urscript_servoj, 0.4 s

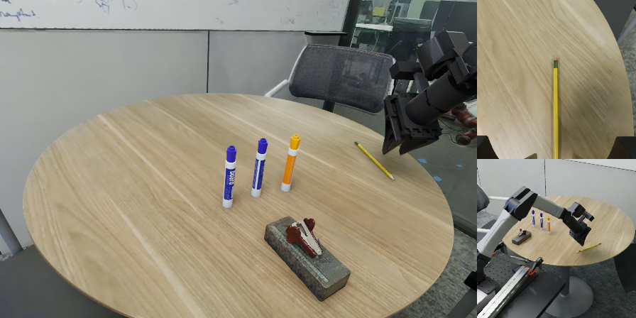R joints -20 139 103 -15 4 5, 531 -204 63, 56 -28 -78, -44 -90 0, 39. Camera 268 403 334, 71 -50 -51, -53 -84 8
servoj([-0.3528, 2.4314, 1.7937, -0.2665, 0.0663, 0.0844])
rq_move(121)

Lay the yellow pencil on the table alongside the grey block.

servoj([-0.3556, 2.4474, 1.8322, -0.2716, 0.0568, 0.0692])
rq_move(118)
